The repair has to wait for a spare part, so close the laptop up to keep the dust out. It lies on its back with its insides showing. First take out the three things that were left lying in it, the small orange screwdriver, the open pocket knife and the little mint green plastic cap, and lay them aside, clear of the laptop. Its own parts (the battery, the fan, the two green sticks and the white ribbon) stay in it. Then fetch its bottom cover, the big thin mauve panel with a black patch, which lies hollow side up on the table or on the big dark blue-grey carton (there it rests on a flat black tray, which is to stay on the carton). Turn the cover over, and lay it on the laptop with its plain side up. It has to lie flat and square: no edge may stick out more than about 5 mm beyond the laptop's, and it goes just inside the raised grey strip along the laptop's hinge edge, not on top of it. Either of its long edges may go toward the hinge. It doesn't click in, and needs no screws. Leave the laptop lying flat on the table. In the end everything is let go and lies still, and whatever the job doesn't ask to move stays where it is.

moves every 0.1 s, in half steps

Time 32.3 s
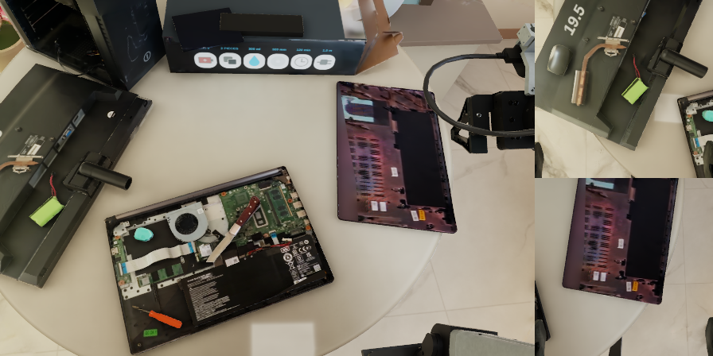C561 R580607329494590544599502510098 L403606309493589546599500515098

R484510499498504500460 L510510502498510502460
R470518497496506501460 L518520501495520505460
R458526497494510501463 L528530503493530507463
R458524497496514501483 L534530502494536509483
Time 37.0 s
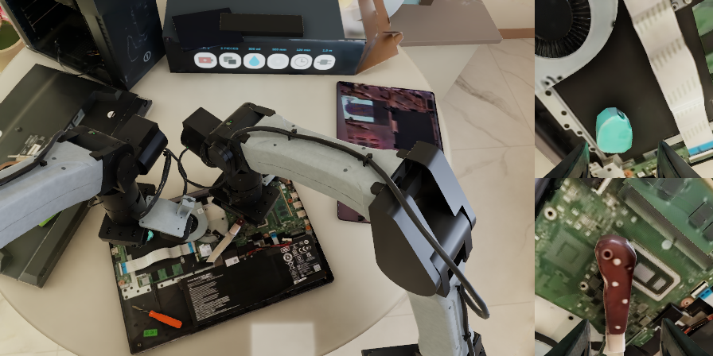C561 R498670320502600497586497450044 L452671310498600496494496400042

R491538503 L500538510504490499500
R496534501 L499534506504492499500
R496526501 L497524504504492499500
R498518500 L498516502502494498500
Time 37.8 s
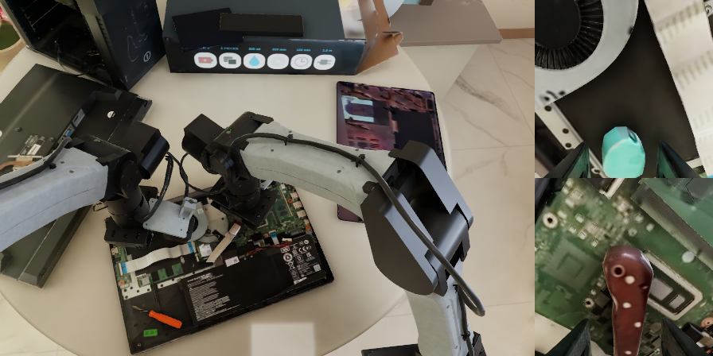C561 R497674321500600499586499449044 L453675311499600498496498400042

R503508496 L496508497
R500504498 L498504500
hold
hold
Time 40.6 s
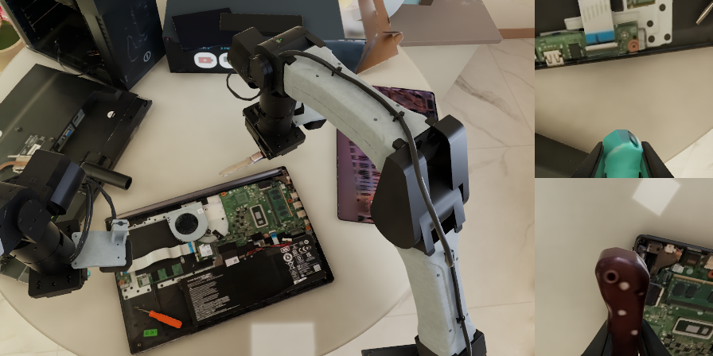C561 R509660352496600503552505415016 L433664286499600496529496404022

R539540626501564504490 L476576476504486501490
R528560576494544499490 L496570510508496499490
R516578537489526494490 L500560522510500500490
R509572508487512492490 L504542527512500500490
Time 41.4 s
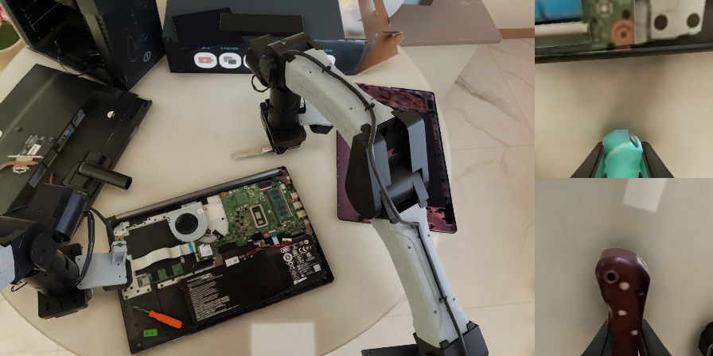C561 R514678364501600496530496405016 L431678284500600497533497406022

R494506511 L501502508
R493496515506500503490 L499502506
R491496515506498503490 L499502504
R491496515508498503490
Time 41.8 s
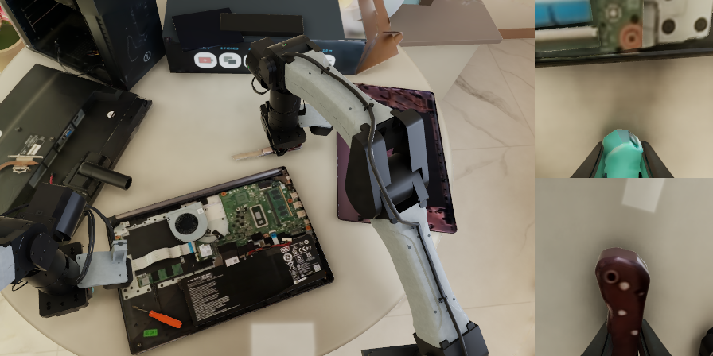C561 R514679364501600496529496405016 L431678285500600498533498406022

R491496515506498503490
R494498511506498503490
R496498510
R497500504
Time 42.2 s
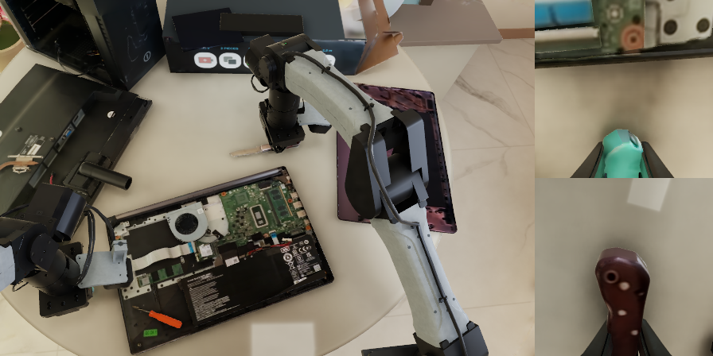C561 R513678365499600498530499404016 L431678285500600498533498406022

hold
hold
hold
hold
R502500498500500500528 L500498500500500500521
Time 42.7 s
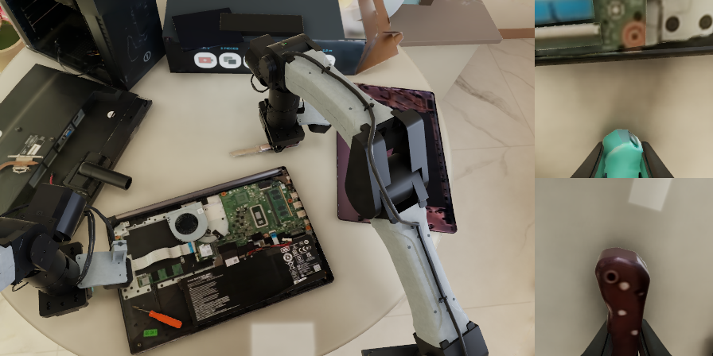C561 R513678366499600499530499405018 L431678285499600498533499406022

R502500498500500500528 L500498500500500500521
R502500498500500500522 L500498500500500500518
hold
hold
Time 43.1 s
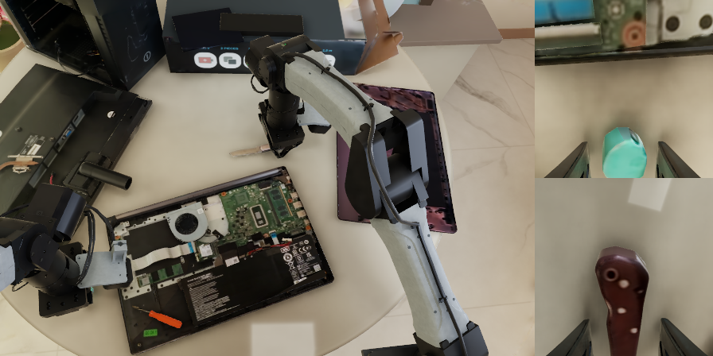C561 R513679365499600499530499405042 L431678285499600498533499406041

hold
hold
hold
R502486498 L500490500
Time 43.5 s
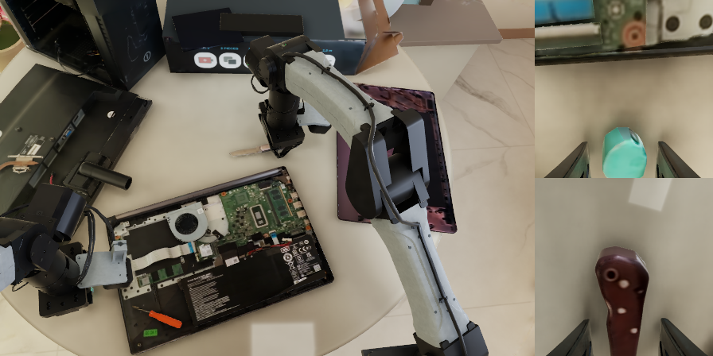C561 R513679365499600499530499405042 L431678285499600498533499406041

R502476500502500500500 L500482500
R502444500506500503500 L500456502
R502412500511500506500 L501434506
R521388510513480508500 L518408501502508498500
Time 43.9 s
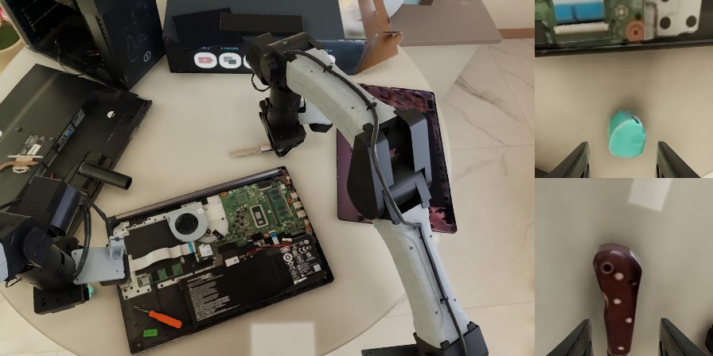C561 R514675365498600500531500405042 L431672286499600500532500405041

R541376519515458509500 L533396487498516500500
R563408525509436506500 L575418466494536501500
R582446530504424501500 L603448453492550501500
R588478529498414498500 L617478445489556502500
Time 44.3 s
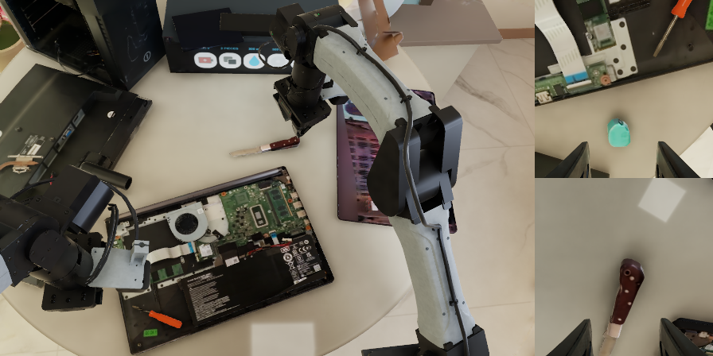C561 R523663369496600504556506417042 L445660283500600501507501400041

R583490526497408495500 L612490452493550503500
R575494525496404497500 L601494468496542501500
R573502527497404495500 L591494477498536500500
R571516524493408495500 L573494486500526498500
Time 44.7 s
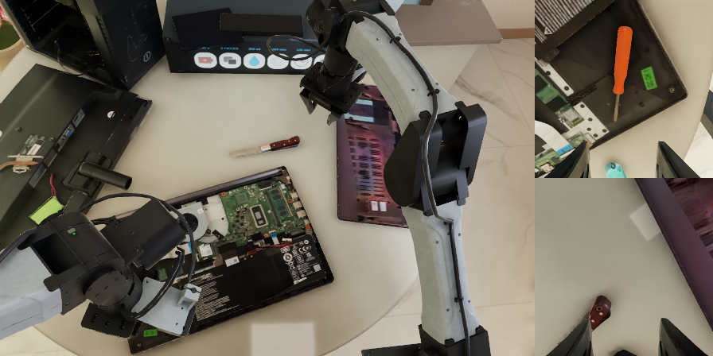C561 R535660374496600503586505448042 L461659276497600499479498402041

R569526522491412494500 L562494492500522498500
R558528516491426494500 L549496498501514496500
R549524510493438495500 L540496501501510496500
R535518508495452495500 L528498505501506496500
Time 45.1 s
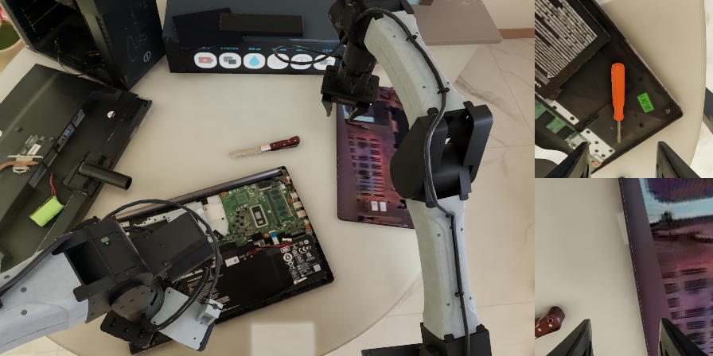C561 R544662376498600499598502480042 L467659274497600498470498405041

R527514511496464497500 L519496505
R517514509496478497500 L515496507
R513516506496488499500 L515496507
R510516502494494499500 L515496507
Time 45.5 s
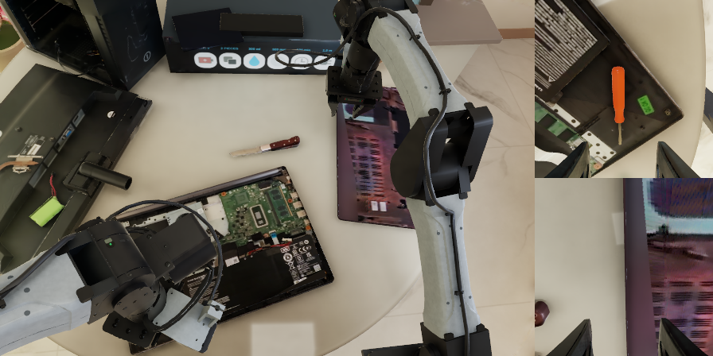C561 R546662377499600500600501492042 L467659274497600498469498405041

R508516501 L513496506
R508516503 L511498506
R508516501 L508500501
R508514503 L506500501
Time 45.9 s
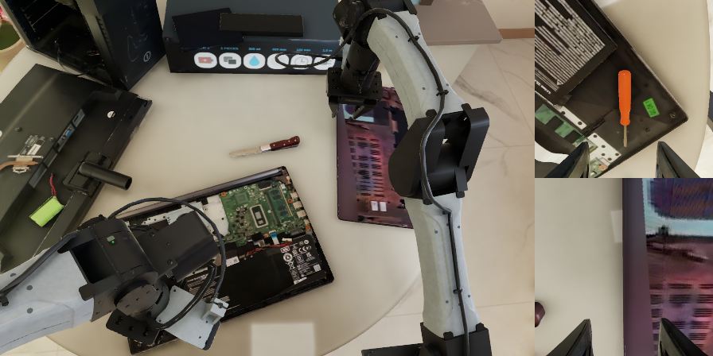C561 R547663377499600498600500494042 L469658275498600499469499405041

R506508501
hold
hold
R496498501
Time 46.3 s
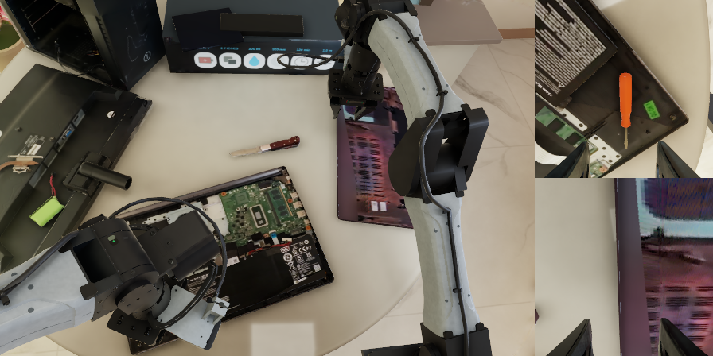C561 R547664377500600497600500493042 L469658275499600499469499405041

R496498501
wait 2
R496504497
R498504498
R498504498
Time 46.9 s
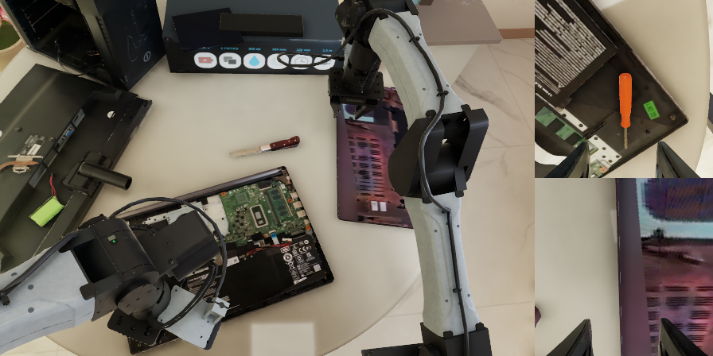C561 R547663377499600498600500493042 L469658275499600499469498405041

hold
hold
hold
R499496504
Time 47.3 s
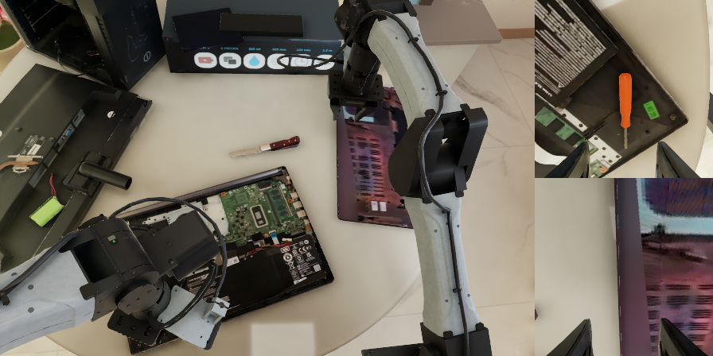C561 R547665376500600496600500493042 L469658275499600499469498405041

R499494504
R499494504
R499494504 L498510500500500500490
R499494506 L496520499500500500490
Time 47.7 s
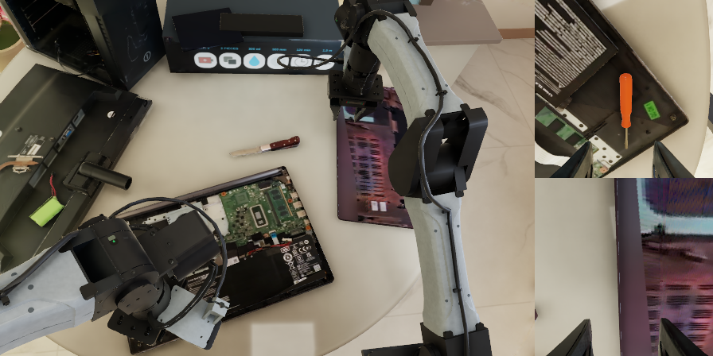C561 R547665376500600496600500493042 L469658275499600499469499405037

R499494504 L492546499500500500495
R499496504 L487570496
R500500500 L487576496
L496566501
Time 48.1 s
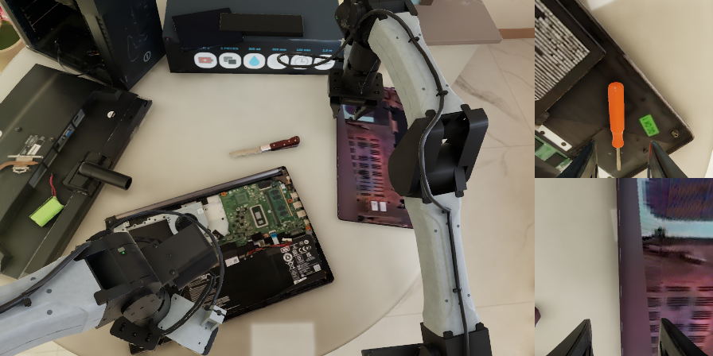C561 R547664377499600497600501493042 L467667274497600498469497405032

L501552506
L503546507
L499540504
L498534502
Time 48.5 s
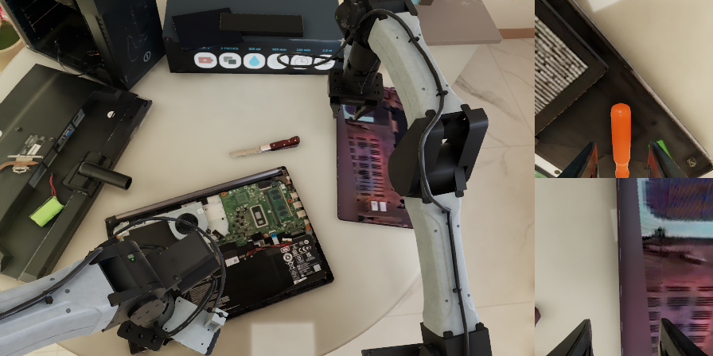C561 R547664377499600497600501493042 L468673275498600499469498405032

L498524500
L496516499
L492512497
L491510494
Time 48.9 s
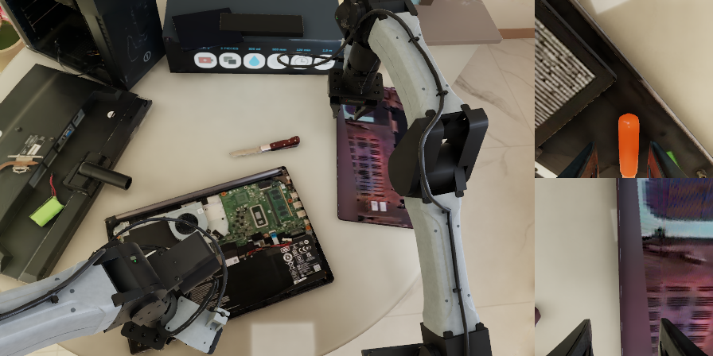C561 R547664377499600497600501493042 L469675275500600500469500405032

L489510494
L489510494
L491508494
L494504497
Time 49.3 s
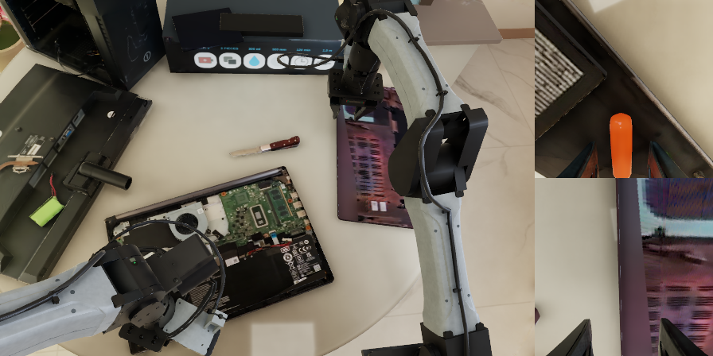C561 R547664377499600497600501493042 L468676275499600499469499405032

hold
hold
hold
L498500500500500502468
L498500500500500502468
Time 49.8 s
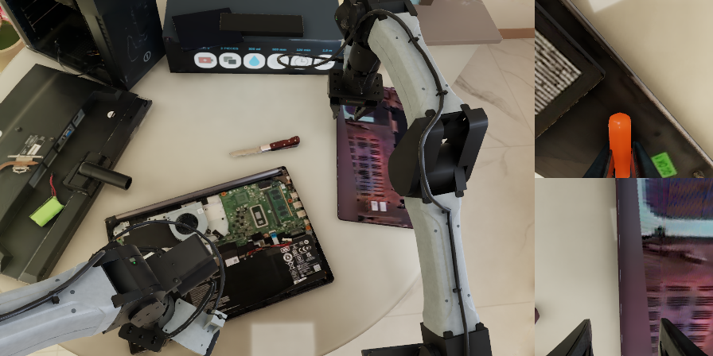C561 R547664377499600497600500493042 L468676275499600499468499405013

L498500500500500500488
L498500500500500500491
L500500500500500500491
L500500500500500500491
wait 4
R500508500502500500482 L500490500
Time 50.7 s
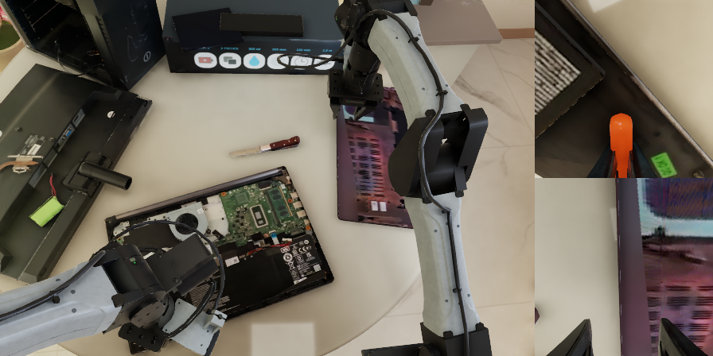C561 R547665377499600496600500493038 L468676275499600499468498405009

R500518500502500500482 L500480500
R498534502502500500489 L500452500
R494538511508500501500 L500424500
R493532515512500502500 L503396529503494496491
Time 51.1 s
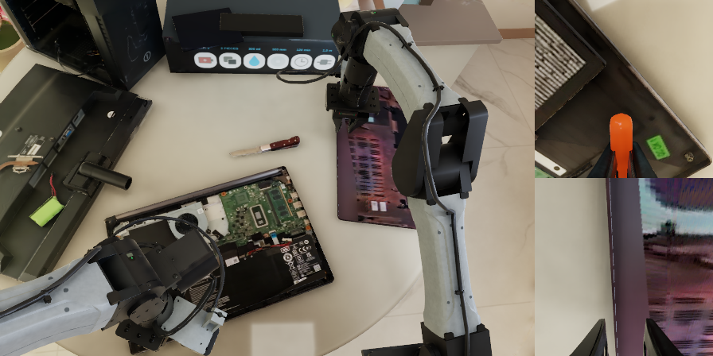C561 R548674374501600492600499493024 L468670275499600499469498405009

R495526517512500502500 L499384551502488498491
R494512523513500504500 L491418590500478500491
R494506523514500502500 L487458613497472504491
R495504517512500502500 L482496631495468505491
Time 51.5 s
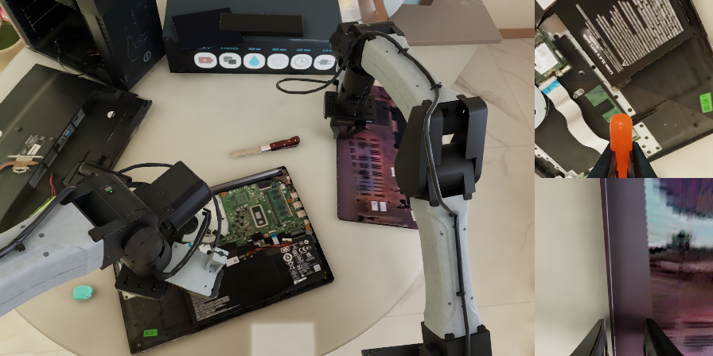C561 R548678374500600493600499493024 L468658292501600501483501401009

R495508515510500502500 L489504638497468504491
R495508515508500501500 L497498648502468500491
R495508515506500501500 L500494652504466499491
R496508513 L500496652504464499491
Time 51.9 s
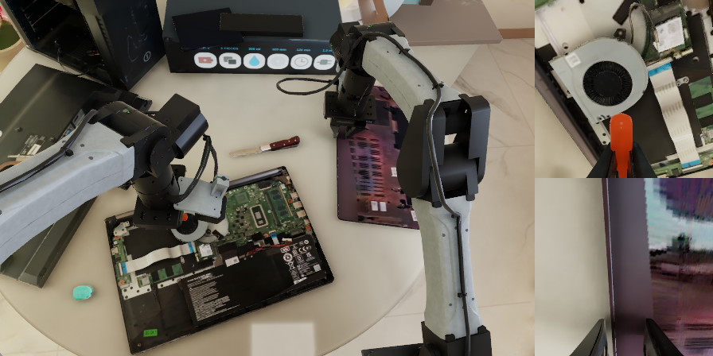C561 R548678375500600495600500493024 L467660314500600501500501400009

R496508511 L495498647502462498491
R496508511 L496500643500460500491
R496508511 L494502641500458500491
R496508511 L494524617496462501491
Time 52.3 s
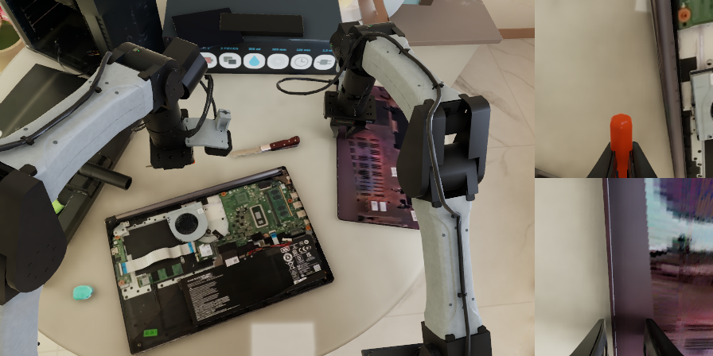C561 R548678375500600495600500493024 L467661345502600505521505402009

R496508511 L493544590491466503491
R496508510 L493566541485476506491
R498508510 L494576509485486506491
R499508506 L496566489487492506491
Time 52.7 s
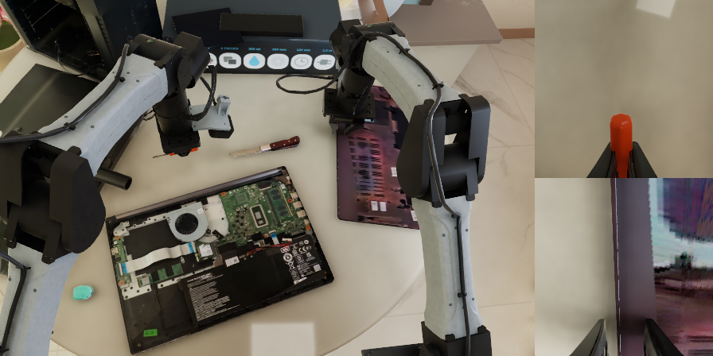C561 R547678377499600499600501493024 L466671353500600500531500405009

R501508492 L499552492493494503491
R502508486492500499500 L504542503
R504508487494500499500 L505538505
R502508486494500499500 L505526507
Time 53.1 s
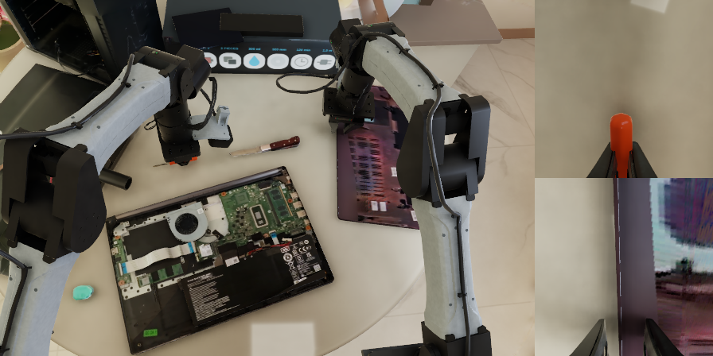C561 R547678378499600500600501493024 L465676352499600498532498405009

R502508486494500499500 L505518507
R502508486494500499500 L505514505
R504508489494500499500 L504514503
R502506490 L504514501
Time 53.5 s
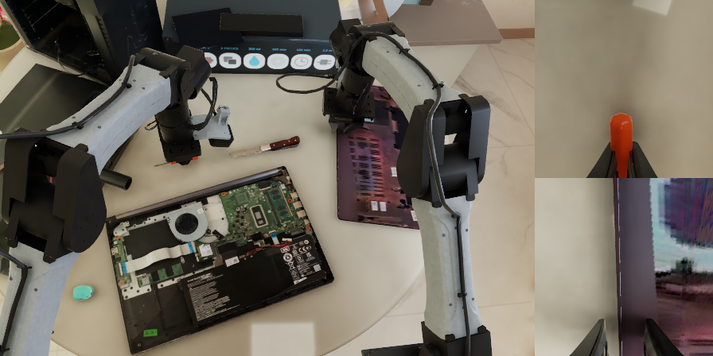C561 R547678378499600500600501493024 L466677353500600499532499405009

R502506490 L502512500
R501506492 L500508500
R501506492
R501506492
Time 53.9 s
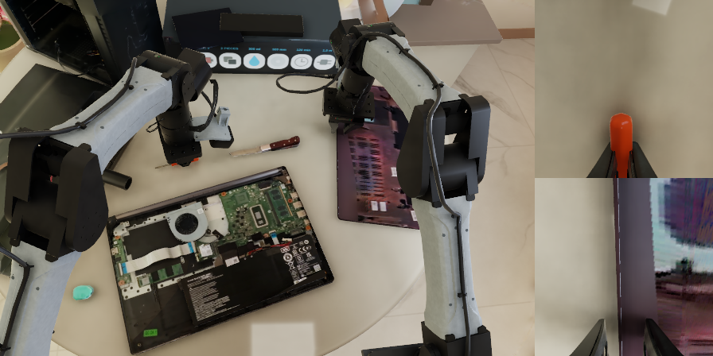C561 R547678378499600500600501493024 L466678353500600498534499406009

R501506492
R501506492
R501506492
R501506492
R501506492
R501504492496500499476 L500498500500500502523
R501502492496500499476 L500498500500500502523
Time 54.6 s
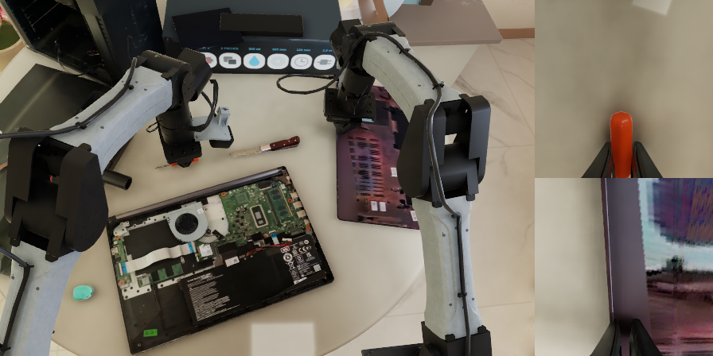C561 R548678377500600499600500493006 L466678353499600498534499406022

R497502495498500502492 L500498500500500500518
R499502496
R499504496
R499502496
R499504496
R499502496
R499504496
R501504496
R499504496
R499504496
R501504496
R499504496
R499502496
R499492496498500502499 L500488500502500500509
R499482496497500506499 L500478500502500498508
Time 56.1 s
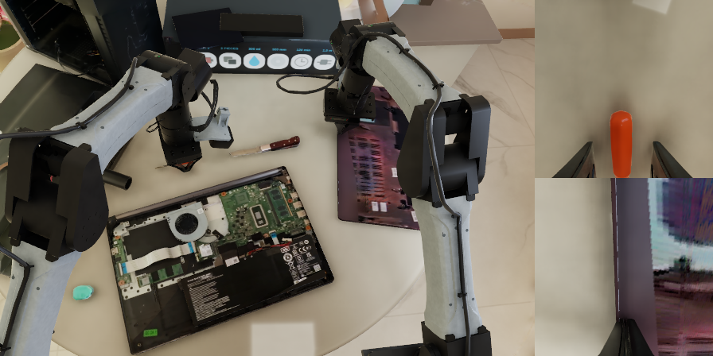C561 R548678377499600499600500493003 L465678353499600498534498406037

R499450496500500514499 L500446502509500497500
R497420493500500524499 L502416502513500496500
R490374488501502541499 L501370494522496492500
R487332492505506556498 L500328488529492487500
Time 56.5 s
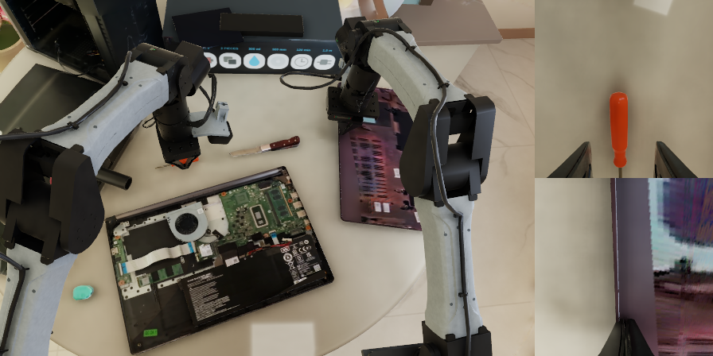C561 R548674376492600495600507493003 L465670353500600501535501406039

R483302491511508567498 L496306467536480482500
R480282486516510574498 L493310444534472479500
R473278477520512572498 L492330428530466477500
R466278474524514571498 L498342431531464475500
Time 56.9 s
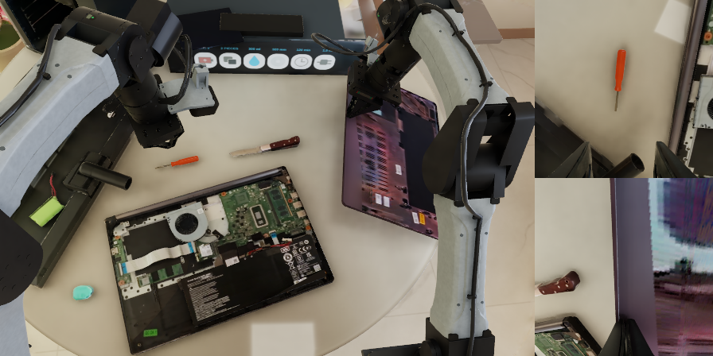C561 R547656374462592494592537484003 L463640344508598520547514413039

R460286473529520568498 L500348429531462475500
R461296469531524566498 L500350429531462475500
R458308471536530565498 L505350424529464474500
R459314481542534564498 L506354418528466476500
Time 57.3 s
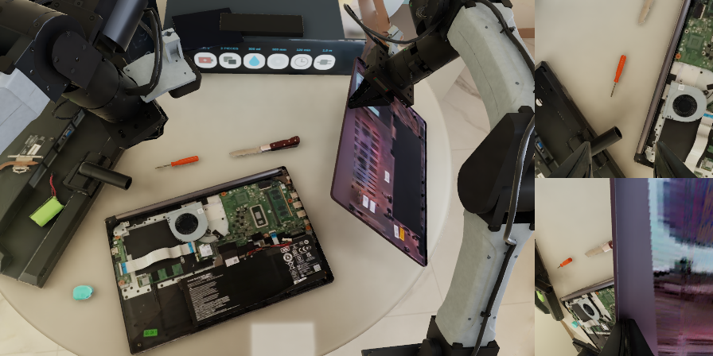C561 R543640365441580499578557474003 L464619335514593535561519423039

R456322484548536561498 L533376412524480480500
R455324490555538560498 L556392410521494481500
R453332488559542559498 L575430417514508488500
R449332489561542557498 L579462430509518493500
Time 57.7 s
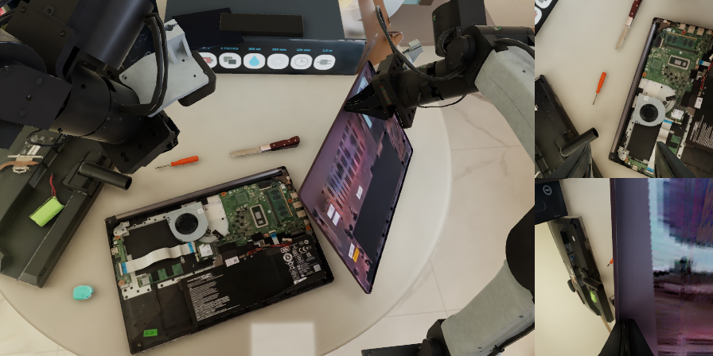C561 R537629355426564521553575461003 L475601318524587543563520425039

R441334488566542556498 L567484451507518497500
R437330487569542556498 L555488463507516497500
R438334483574544553498 L538486480507510497500
R442332482576548554498 L526486490509506497500
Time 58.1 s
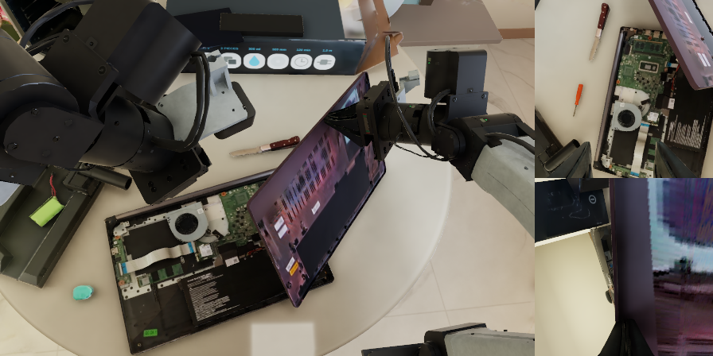C561 R527625346423547543533588465003 L484601310529587539554519418039

R443338476576552554498 L514488500509502497500
R446340471576554556498 L509492506507500497500
R446344462575556557498 L505492509507498497500
R449356455575558557498 L505492509507498497500
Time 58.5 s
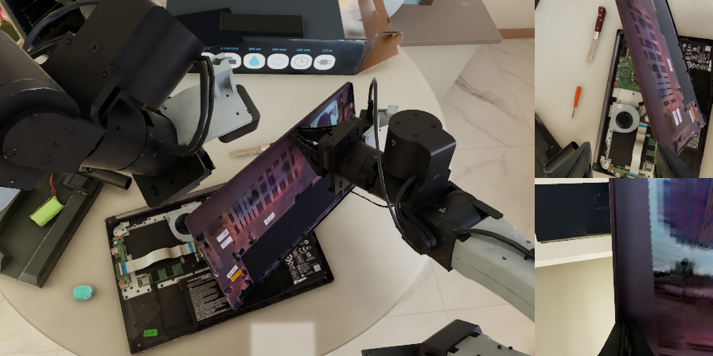C561 R513621335427524564517597482003 L485601310529587539554519418039

R453366453569554558498 L505492509507498497500
R465374454563552557498 L505492509507498497500
R483380469556546550498 L505492509507498497500
R496384475549540545498 L505492509507500497500
